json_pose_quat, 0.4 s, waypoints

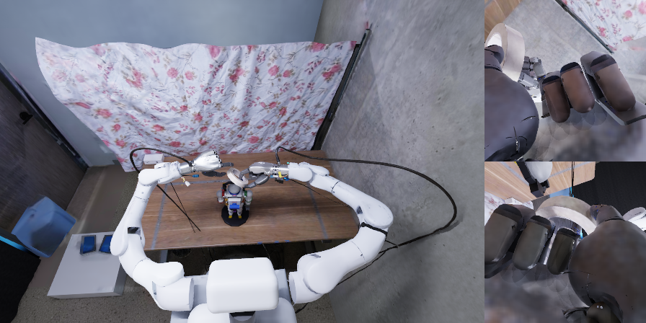R 452 -34 442, -31 65 -70, -82 -56 -15, 16, tips -42 -142 234, -43 -169 238, -20 -140 138, -1 -142 133, 16 -149 128. L 515 44 488, 51 -51 -69, 29 -65 70, 42, tips -88 137 214, -89 194 219, -43 152 124, -25 150 119, -8 162 111. Camera -118 13 1284, 65 -4 -76, -6 -100 1
{"right": {"position": [0.452, -0.034, 0.442], "rotation": [0.241, -0.828, 0.404, 0.306], "gripper": 0.016, "thumb": [-0.042, -0.142, 0.234], "index": [-0.043, -0.169, 0.238], "middle": [-0.020, -0.140, 0.138], "ring": [-0.001, -0.142, 0.133], "little": [0.016, -0.149, 0.128]}, "left": {"position": [0.515, 0.044, 0.488], "rotation": [0.341, 0.888, 0.239, 0.193], "gripper": 0.042, "thumb": [-0.088, 0.137, 0.214], "index": [-0.089, 0.194, 0.219], "middle": [-0.043, 0.152, 0.124], "ring": [-0.025, 0.150, 0.119], "little": [-0.008, 0.162, 0.111]}}

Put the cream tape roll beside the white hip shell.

{"right": {"position": [0.453, -0.034, 0.444], "rotation": [0.244, -0.827, 0.405, 0.304], "gripper": 0.000, "index": [-0.043, -0.170, 0.238]}, "left": {"position": [0.531, 0.025, 0.461], "rotation": [0.341, 0.885, 0.255, 0.188], "gripper": 0.041, "thumb": [-0.088, 0.136, 0.214]}}
